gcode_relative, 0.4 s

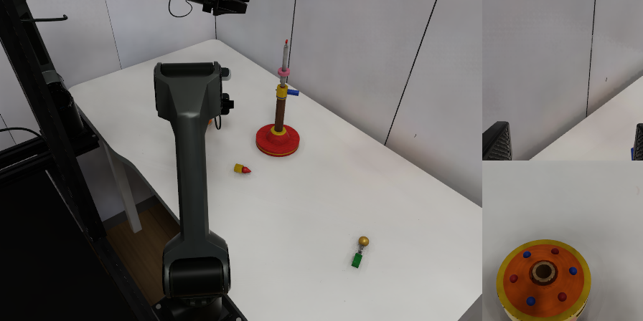R 324 155 95, 53 67 -52, 78 -62 -1, 89. L 431 123 351, 68 -70 -20, -72 -70 0, 59. Camera -134 -582 702, 45 57 -69, 78 -62 0

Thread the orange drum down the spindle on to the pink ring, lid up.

T1 G91 G1 X-5.1 Y6.5 Z-9.4 A0.2 B0.2 C0.1 S89.4
T2 G91 G1 X0.1 Y0.2 Z-0.3 A0.0 B0.0 C0.0 S59.5
